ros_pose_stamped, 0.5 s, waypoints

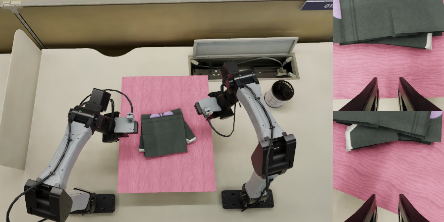R 305 -157 159, -20 46 -86, 93 36 -2, 26. L 249 153 160, -1 -48 -88, -100 0 1, 25. Camera 9 8 1126, 31 -1 -95, -3 -100 0
right_pose: {position: {x: 0.3054, y: -0.1568, z: 0.1592}, orientation: {x: -0.547, y: -0.795, z: -0.140, w: 0.221}}
right_gripper: {position: 0.0259}
left_pose: {position: {x: 0.2492, y: 0.1526, z: 0.1601}, orientation: {x: 0.686, y: -0.684, z: 0.170, w: 0.180}}
left_gripper: {position: 0.0248}

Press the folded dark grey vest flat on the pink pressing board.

right_pose: {position: {x: 0.3015, y: -0.1575, z: 0.1594}, orientation: {x: -0.543, y: -0.801, z: -0.136, w: 0.213}}
right_gripper: {position: 0.0248}
left_pose: {position: {x: 0.2445, y: 0.1539, z: 0.1577}, orientation: {x: 0.690, y: -0.684, z: 0.166, w: 0.170}}
left_gripper: {position: 0.0250}
